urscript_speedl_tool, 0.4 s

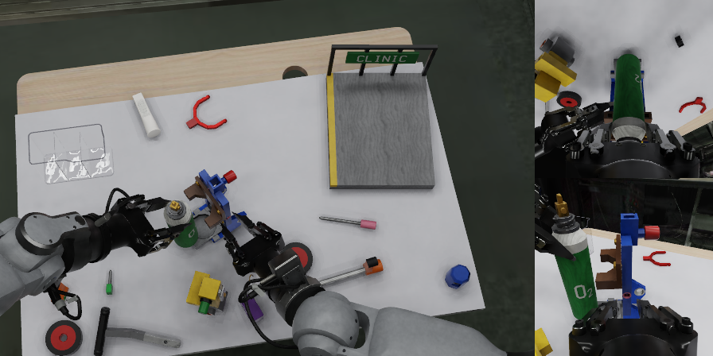R -66 1200 369, -51 50 70, 81 1 58, 26. L -144 1126 357, 57 70 42, -59 0 81, 44. Camera 1270, 0 94 35, 100 0 0

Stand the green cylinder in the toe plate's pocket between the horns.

speedl(in_tool([0.002, -0.002, 0.006, 0.00, 0.00, -0.02]), a=5) # right
rq_move(255) # right
speedl(in_tool([0.000, 0.000, 0.000, 0.00, 0.00, 0.00]), a=5) # left
rq_move(255) # left
